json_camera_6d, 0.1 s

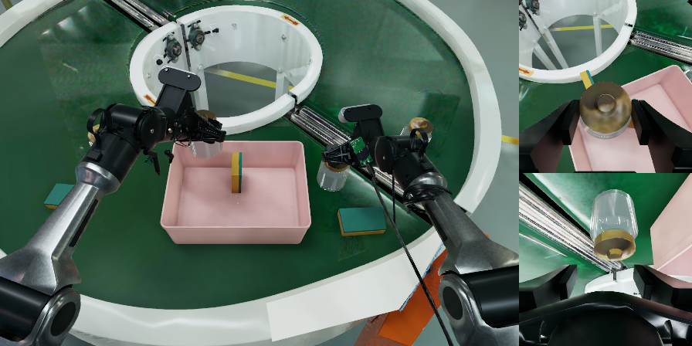R 198 -50 822, -14 -7 99, -98 15 -13, 69. L -117 -103 731, 28 -16 95, 92 33 -22, 58. Camera 756, 2 -58 -81
{"right": {"position": [0.198, -0.050, 0.822], "rotation": [0.138, 0.986, 0.094, -0.980, 0.150, -0.131], "gripper": 0.069}, "left": {"position": [-0.117, -0.103, 0.731], "rotation": [0.274, -0.931, -0.240, 0.920, 0.326, -0.216], "gripper": 0.058}}

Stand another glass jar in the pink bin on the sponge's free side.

{"right": {"position": [0.184, -0.038, 0.844], "rotation": [0.140, 0.987, 0.081, -0.980, 0.150, -0.133], "gripper": 0.071}, "left": {"position": [-0.117, -0.063, 0.790], "rotation": [0.269, -0.933, -0.241, 0.923, 0.321, -0.213], "gripper": 0.053}}
